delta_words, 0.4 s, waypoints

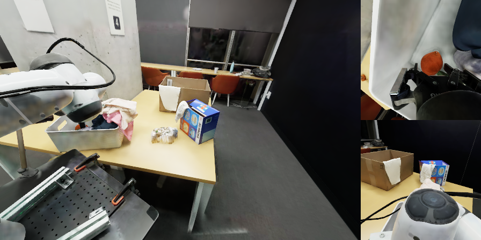R -661 583 797, -19 97 16, 61 24 -76, 87. Camera 645, 3 52 85, 100 -7 0

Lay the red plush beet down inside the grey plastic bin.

R right 25 up 128 near 8 tipright 2 open 1
